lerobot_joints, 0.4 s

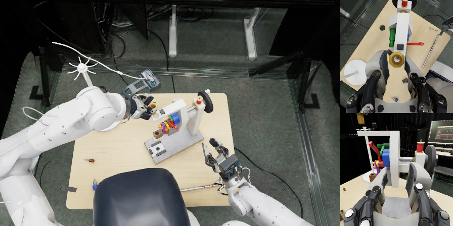R joints -27 11 -20 -137 -29 11 -46, 352 -210 335, 80 53 28, 56 -83 0, 33. L joints 0 -54 -30 -107 -3 16 -73, 433 -9 471, 40 -58 -71, -82 -58 1, 27. Camera 17 -44 1255, 44 -3 -90, -1 -100 2
{"right_j1.pos": -26.7, "right_j2.pos": 10.7, "right_j3.pos": -20.2, "right_j4.pos": -136.8, "right_j5.pos": -29.2, "right_j6.pos": 10.7, "right_j7.pos": -46.5, "right_grip.pos": 26, "left_j1.pos": -0.1, "left_j2.pos": -54.4, "left_j3.pos": -30.2, "left_j4.pos": -106.5, "left_j5.pos": -2.6, "left_j6.pos": 15.6, "left_j7.pos": -73.0, "left_grip.pos": 22}

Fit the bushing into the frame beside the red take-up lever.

{"right_j1.pos": -26.5, "right_j2.pos": 11.2, "right_j3.pos": -19.9, "right_j4.pos": -137.3, "right_j5.pos": -29.2, "right_j6.pos": 10.5, "right_j7.pos": -46.1, "right_grip.pos": 26, "left_j1.pos": -1.2, "left_j2.pos": -53.9, "left_j3.pos": -27.6, "left_j4.pos": -106.7, "left_j5.pos": -3.7, "left_j6.pos": 14.5, "left_j7.pos": -70.7, "left_grip.pos": 0}
